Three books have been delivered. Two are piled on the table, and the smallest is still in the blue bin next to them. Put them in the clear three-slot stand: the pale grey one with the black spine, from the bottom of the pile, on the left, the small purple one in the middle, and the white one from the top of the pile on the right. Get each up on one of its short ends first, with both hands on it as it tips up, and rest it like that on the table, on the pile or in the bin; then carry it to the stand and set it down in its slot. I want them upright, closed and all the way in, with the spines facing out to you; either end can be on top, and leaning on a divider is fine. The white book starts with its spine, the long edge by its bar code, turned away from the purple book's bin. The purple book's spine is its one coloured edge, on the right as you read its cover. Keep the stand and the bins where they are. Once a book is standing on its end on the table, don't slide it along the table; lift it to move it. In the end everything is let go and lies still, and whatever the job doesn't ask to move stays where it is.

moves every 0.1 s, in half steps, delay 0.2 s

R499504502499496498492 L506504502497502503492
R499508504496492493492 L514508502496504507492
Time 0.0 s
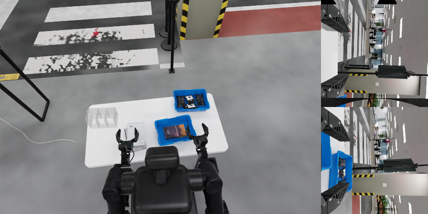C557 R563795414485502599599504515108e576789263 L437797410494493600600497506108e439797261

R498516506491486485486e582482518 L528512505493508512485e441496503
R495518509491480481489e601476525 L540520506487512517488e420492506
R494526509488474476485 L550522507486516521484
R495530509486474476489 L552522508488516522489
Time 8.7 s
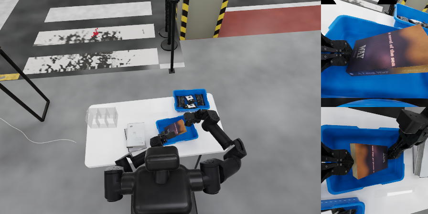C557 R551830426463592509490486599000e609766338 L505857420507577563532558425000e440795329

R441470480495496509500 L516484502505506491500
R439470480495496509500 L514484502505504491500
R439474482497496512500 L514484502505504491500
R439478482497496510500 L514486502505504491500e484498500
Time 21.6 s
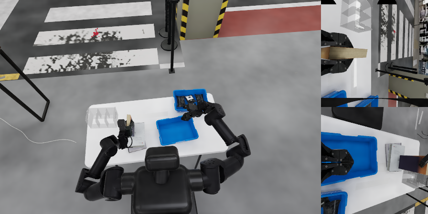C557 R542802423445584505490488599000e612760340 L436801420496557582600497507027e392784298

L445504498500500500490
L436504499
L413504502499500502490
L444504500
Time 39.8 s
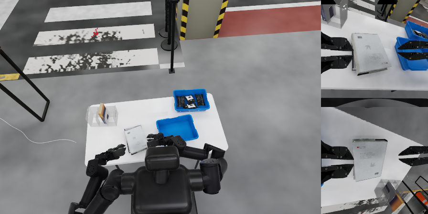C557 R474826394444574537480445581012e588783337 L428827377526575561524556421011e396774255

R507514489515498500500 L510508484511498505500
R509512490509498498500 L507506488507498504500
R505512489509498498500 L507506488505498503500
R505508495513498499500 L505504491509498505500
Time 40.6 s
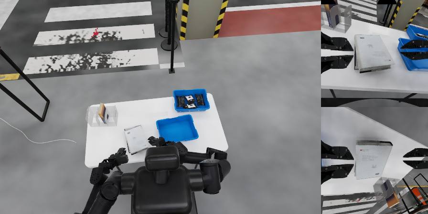C557 R476829392444568547477433571012e592784333 L428829373518569570523567429011e402771246

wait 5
R497516503501504496500 L499516504499496504500
R496532507503506495500 L498530508500492508500
R490552508510506494500 L504550509504492507500
R492568508514508495500 L504566509508492508500
R494570498511506499500 L501570502508494508500
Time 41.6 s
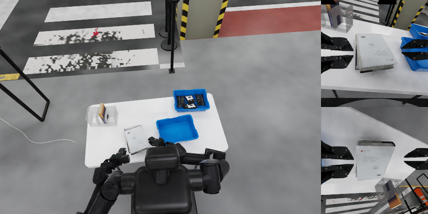C557 R476831393446568549478432570012e591785333 L428832374513569571522568430011e403773246

R497564495510502501500 L502560499511498505500
R495548495510500503500 L504548499508500502500
R492540492 L509540498504500501500
R485520488502498501500 L517518507
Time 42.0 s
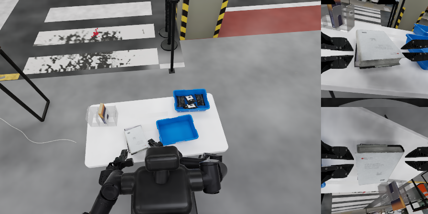C557 R475844395448562559480424562012e586789328 L429845376507563578520575437011e407777247

R477506486 L523508506
R474498483499498502500 L527500509501502498500
R475498479499496504500 L529496508501504496500
R472496474499494504500 L530494506501504496500
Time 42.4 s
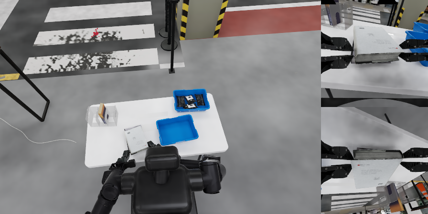C557 R473848393448561560480423561012e584790327 L432848377506562579519576438011e409779248

R468496471497494505500 L534494505502504494500
R468488471493492504500 L534486503498506491500
R468480471489492503500 L532480502494508490500
R466462472481490503500 L531460502489510487500
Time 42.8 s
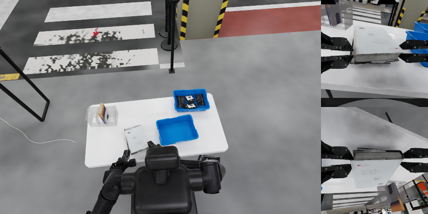C557 R473848393449561561480423560012e584791327 L432848377506562578520576438011e409780248

R465444476476488506500 L530442506486510484500
R465426482473490507500 L527424514484514481500
R468420481472492505500 L529418516483518479500
R466418479469494506500 L522414520483520479500
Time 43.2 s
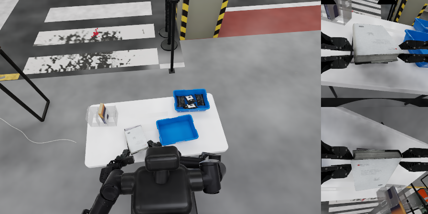C557 R473845392449568552478431569012e585789330 L432845376511570571523567430011e406779250

R465418476469496508500 L519416522481520478500
R465420474468498510500e466496526 L515420523480520480500
R466424472466500510500e462496525 L515424523480520480500
R467428468466498510500 L511432520478518480500
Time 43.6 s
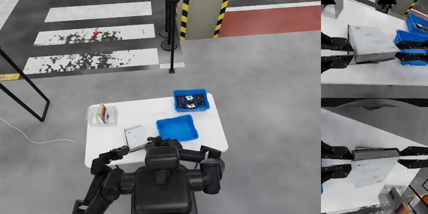C557 R474834392450579537479448583012e583786337 L433833377529579554524549416011e397779260

R467428470466496510500 L512436516477516479500
R467432475466494512500 L513440514475512479500
R468434479466494512500 L513446514475510479500
R473442486464492511500 L515454512473508476500
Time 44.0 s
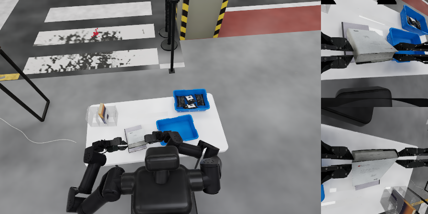C557 R474822390449584516486473595012e578783343 L433820379546583532520525405011e388778277

R470446494464490511500 L513462514471504476500
R470454513466492512500 L511470530471502478500
R466460528468492512500 L507474543473502478500e481468588
R464466542468492510500 L504480555475500479500e485464593
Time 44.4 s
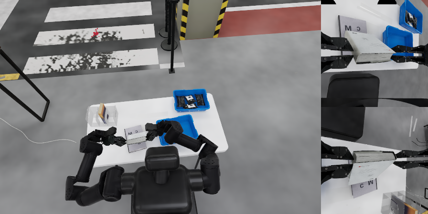C557 R473814390445584494486498599012e573779350 L432812383558581513520501402011e384776293

R465472545471494509500 L502488554476500481500
R472478528482496506500 L509492537485500488500
R475484522486496505500e477464531 L512496532487500488500
R474488520484496506500e479460532 L513500530487502488500e505482551
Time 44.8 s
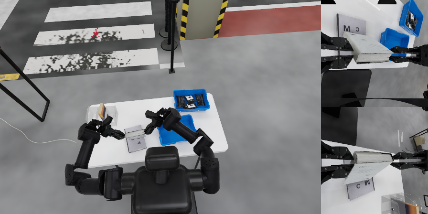C557 R470810400442578476484518597012e565773357 L429809393566575501521482404011e382770309

R476490520486496505500 L513500530489500489500e502476546
R476492512489496503500 L511504522490502491500
R478492505491496504500 L515504514492502492500
R479494503493496504500 L515504512492502492500
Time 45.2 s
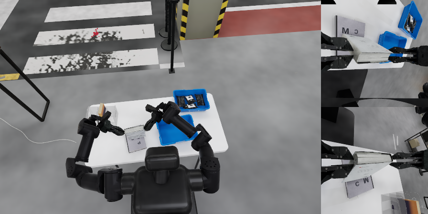C557 R469809406441574468484528595012e562766362 L428808399571570496521473406011e383767318

R479494501493496504500e490472516 L513504512491502494500e502482525
R480494499491496504500e489468518 L513504512493502494500e498478524
R482494499493496502500 L514506510493502494500
R482494499493496502500 L514504510493502494500
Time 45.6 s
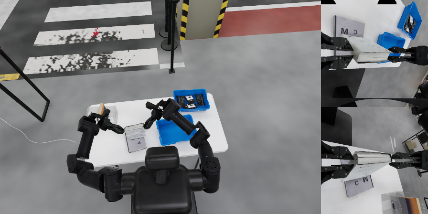C557 R468809410440572465484533593013e559762365 L427808402573567493521467408011e384765323

R481494493495496503500 L515504506
R482492489 L516504500e499494504
R483492485 L517504498e496494499
R483492485 L516504496
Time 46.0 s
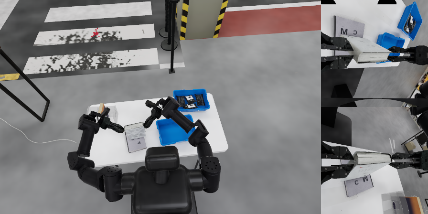C557 R468810412440571462484535592013e557759366 L427809404575566491520464409011e385764327

R483492485 L516504496
R483492485 L515504498
R483492485 L515504498
R483492485 L516504496
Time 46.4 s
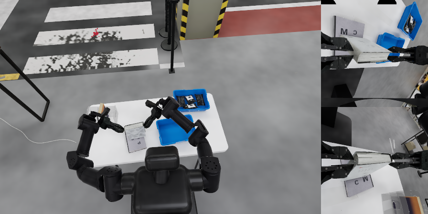C557 R468810412440571462484535592013e557759366 L427809404575566491520464409011e384762327

R482492489497496503500 L515502500
R481492493493496502500 L514502504495502497500
R484492498491496502500 L510502509493502496500
R485492502491496502500 L508502510491502495500
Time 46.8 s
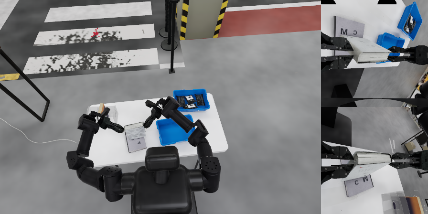C557 R468810412440570462484536592013e556758367 L427809404575566490520464409011e385762327

R497492503493496502500e491468512 L498500508495502497507e501480519
R509494505e507474512 L489498503499500498507e490474508
R521484506 L487484501513498499527
R531478508 L487470501523496498524
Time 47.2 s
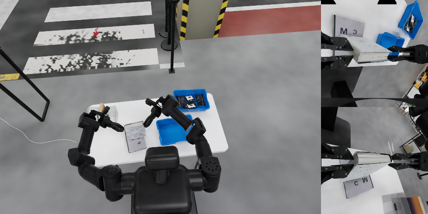C557 R468809413440568457482541590012e553754368 L427809406576563487518459411014e386761330

R532468504 L492460498530496498539
R531464500 L499458498534496497528
R531460500e544476507 L499454496536496497540
R532462502e543472509 L500454494534496497528
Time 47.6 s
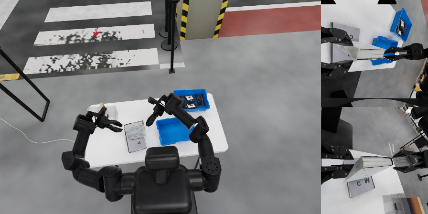C557 R473806414441568457482541589012e557752369 L425803407577563498521473406042e381758324

R531472506 L500464494525496498518
R520478503 L499476496519498499507
R509486498 L501490496510500501500
R502492499 Le495488495
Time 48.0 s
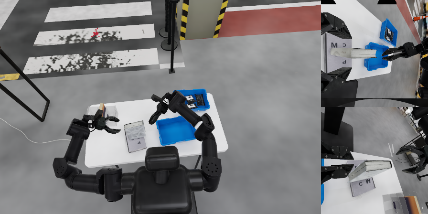C557 R479799414440568457482541590012e565748371 L425793407578560517524497403081e374753312

R501494498
R500496500
R500496500
hold
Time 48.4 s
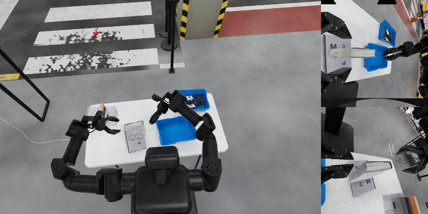C557 R480798414441568457481541590012e566748371 L425793406578559519524500403081e373751311

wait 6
Le509528498
Le521556497
L504498499e529568499
Le534568503
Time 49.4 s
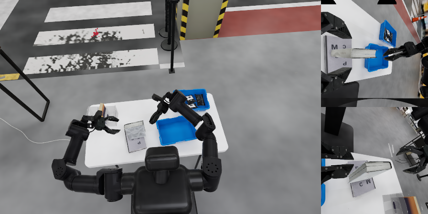C557 R480798414440568457481541589012e566748371 L425793406578560519523500403081e374754311

L499506496e540574505
L498512493e550580507
L493510494497496497500e555580511
L490506497497494497500e560578514
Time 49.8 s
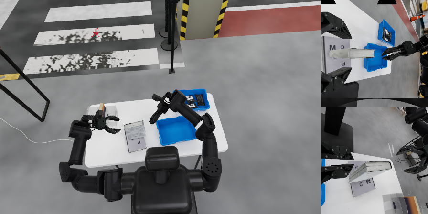C557 R480798414440568457481541589012e566748371 L426792407578560518522501402081e379765312

L490504497496494499500e567574520
L494502498
L494502498
L493506496
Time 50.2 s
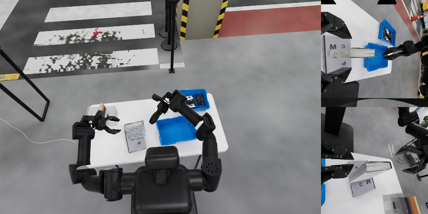C557 R480798414440568457481541589012e566748371 L426792406578560519523501403081e387775314

L497506497
L498504499
L498502501
L498502499
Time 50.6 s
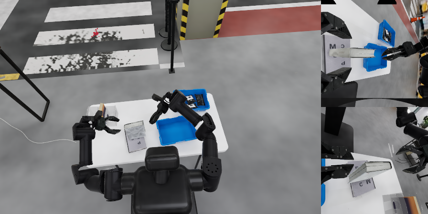C557 R480798414440568457481541589012e566748371 L425792406578559519524500403081e390778315

hold
hold
hold
hold
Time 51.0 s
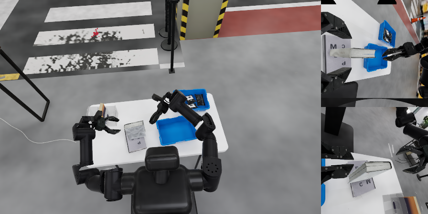C557 R480798414440568457481541589012e566748371 L425793406578559519524500403081e391778315

hold
L515510504501502498500
L529520508
L544534512500504500493e498496501
L554540514500504500493e493492502
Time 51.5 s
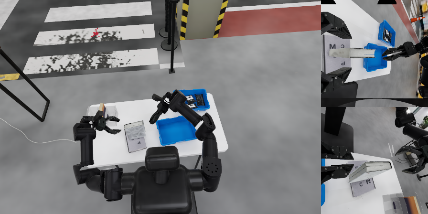C557 R480798414440568457481541589012e566748371 L427794407579559519524500403081e391779315

L542538507499504502495
L544538506499504502489
L549538511500500500491
L547534509498500499493e505502503
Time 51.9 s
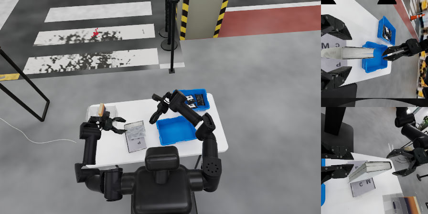C557 R480798414440568457481541589012e566748371 L436801409579559518522501402075e392779316

L538528506e497496503
L528526503
L522518504
L510508503500500500460
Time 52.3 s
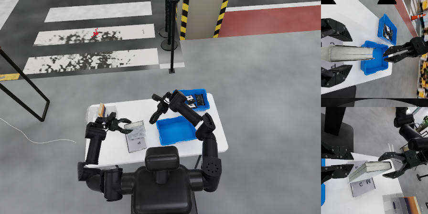C557 R480798414440568457481541589012e566748371 L444806411579559518522500402068e393780317

L502502501500500500460
L500500500500500500460
L500500500500500500460
L500502500500500500461
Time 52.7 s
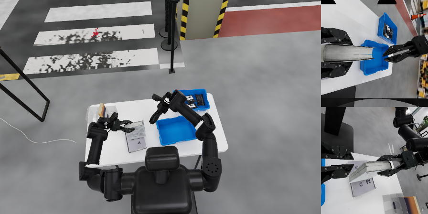C557 R480798414440568457481541589012e566748371 L447809411579559517522500402041e394781317

L500502500500500500461
L500500500500500500461
L500494500
L500490500
L500476500
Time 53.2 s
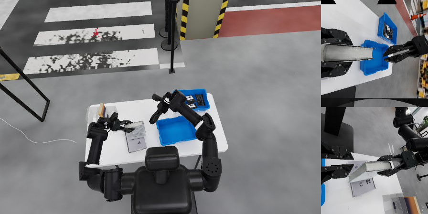C557 R480798414440568457481541589012e566748371 L447808411579559517522500402039e394781317

L500464500
L501462502
L501468504e484484504
L499478504e487486503
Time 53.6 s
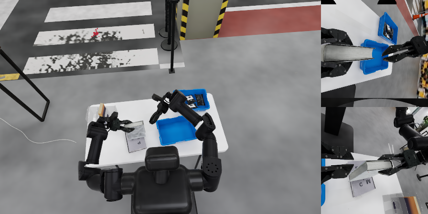C557 R480798414440568457481541589012e566748371 L447806411578560517522498402039e393780317

L499488504
L501490502
L501490502
L501490502
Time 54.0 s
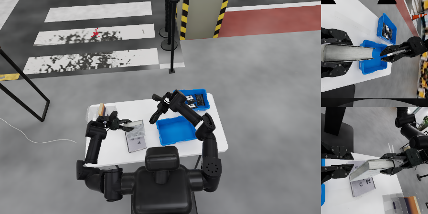C557 R480798414440568457481541589012e566748371 L447804411578560517522499402039e392779318

L501490502
L501490502
L501492502
L500496500
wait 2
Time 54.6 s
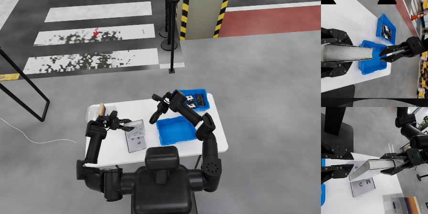C557 R480798414440568457481541589012e566748371 L447803411579559517522500402039e392778318

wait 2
L492500500500496500490
L484500500500490500490
L466502503500476500490
L454502502500468500490
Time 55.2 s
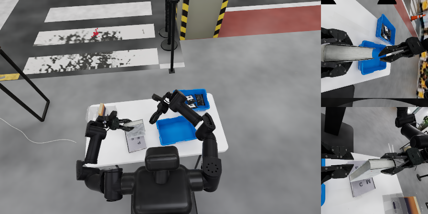C557 R480798414440568457481541589012e566748371 L446802411578559519524500403039e391779316

L445502498500464500490
L444500500500462500490
L442500499500462500490
L444500500500464500490
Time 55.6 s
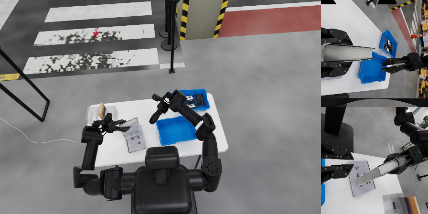C557 R480798414440568457481541589012e566748371 L436802412572559537546500411039e390780307

L445500498500462500490
L444500500500462500490
L442500499499462502490
L442500501499462502490
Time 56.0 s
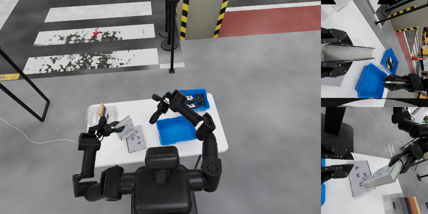C557 R480798414440568457481541589012e566748371 L425803413559559555569499427039e392784297

L444498500502462501490
L444498500502462501490
L442498499500462500490
L442496501502462501490
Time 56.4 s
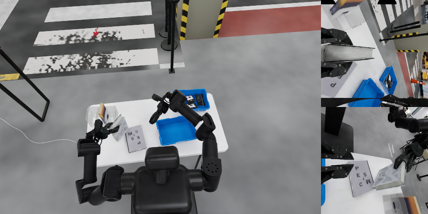C557 R480798414440568457481541589012e566748371 L413803413541559569586499449039e397789292

L444494502501462502490
L446496500499464502490
L447492505502464501490
L446490508504464501490
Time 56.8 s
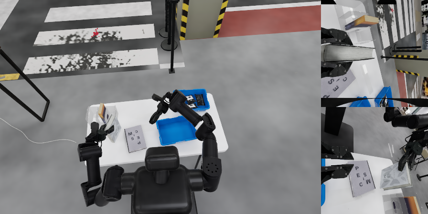C557 R480798414440568457481541589012e566748371 L401804413520560578597499475039e405794291

L457494528502472501490
L469496546502480501490
L485500562502490501490
L497506572
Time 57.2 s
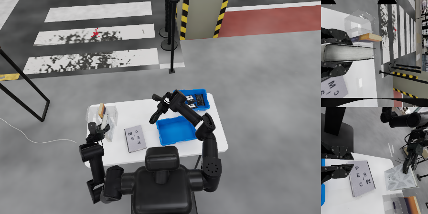C557 R480798414440568457481541589012e566748371 L391803416501559580600500498039e411797296

L502502563
L498502562
L496504569
L498502564
